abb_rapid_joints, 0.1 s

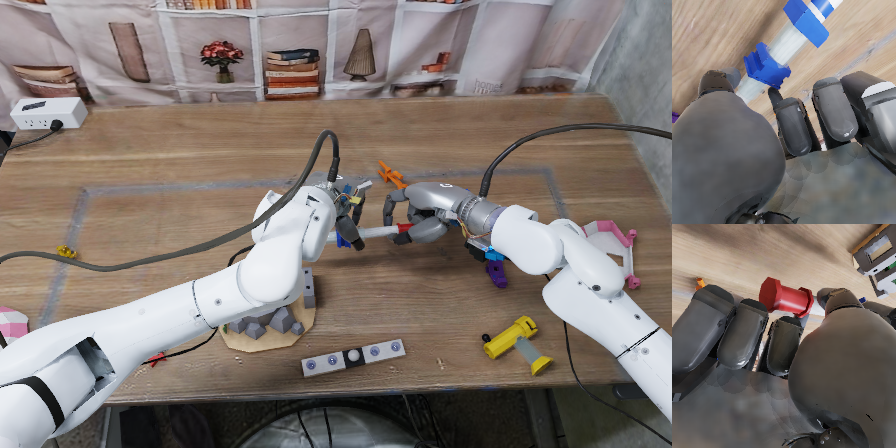R joints -54 -55 -16 -115 -13 -5 28, 522 -139 136, -2 51 -86, -100 -1 2, 15, tips -44 -152 230, -44 -175 231, -14 -138 140, 5 -143 133, 21 -150 124. L joints 11 25 70 -112 58 51 -56, 520 -76 140, -8 -2 -100, 100 3 -8, 36, tips -67 146 221, -66 190 221, -32 150 130, -10 154 129, 2 168 110. Camera 34 -9 875, 57 -4 -82, -7 -100 0
T_ROB_R: MoveAbsJ [-54.1,-55.4,-16.1,-114.6,-12.7,-5.0,27.8], vmax, fine, tool0;
T_ROB_R: g_MoveTo 14.9;
T_ROB_R: Set_thumb [-44.0,-151.9,230.3];
T_ROB_R: Set_index [-43.9,-174.9,230.6];
T_ROB_R: Set_middle [-14.1,-137.9,139.7];
T_ROB_R: Set_ring [5.0,-143.1,133.0];
T_ROB_R: Set_little [20.5,-149.8,123.6];
T_ROB_L: MoveAbsJ [11.0,24.6,69.9,-112.0,57.7,50.6,-55.9], vmax, fine, tool0;
T_ROB_L: g_MoveTo 35.6;
T_ROB_L: Set_thumb [-67.3,145.5,221.4];
T_ROB_L: Set_index [-66.5,190.1,221.2];
T_ROB_L: Set_middle [-32.2,149.7,130.1];
T_ROB_L: Set_ring [-9.6,153.8,128.5];
T_ROB_L: Set_little [2.5,167.8,110.4];

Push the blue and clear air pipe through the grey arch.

T_ROB_R: g_MoveTo 6.4;
T_ROB_L: MoveAbsJ [11.7,24.6,70.0,-111.4,57.6,50.3,-54.9], vmax, fine, tool0;
T_ROB_L: g_MoveTo 36.8;
T_ROB_L: Set_index [-66.4,189.9,221.1];
T_ROB_L: Set_middle [-32.2,149.7,130.0];
